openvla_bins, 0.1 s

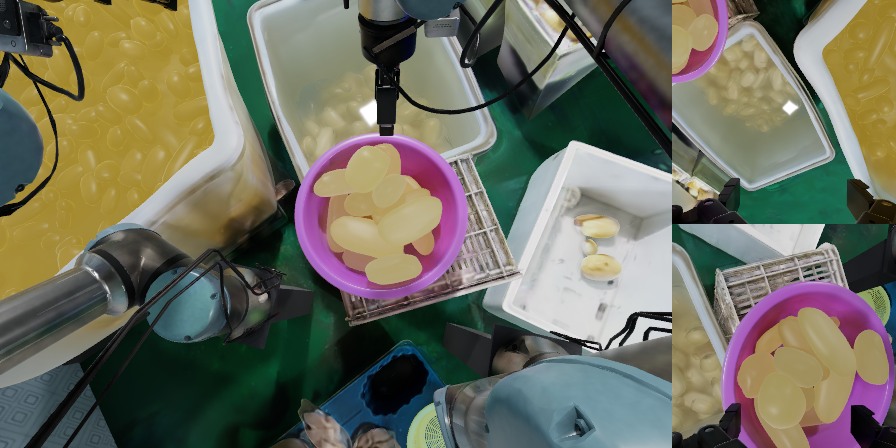R 86 -183 581, 12 52 84, -11 85 -51, 88. L -239 -278 425, 22 -28 94, -97 -18 17, 87. Camera 1414, -12 -20 -97

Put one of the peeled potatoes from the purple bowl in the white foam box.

125 131 136 118 125 112 255 128 128 128 128 128 128 255
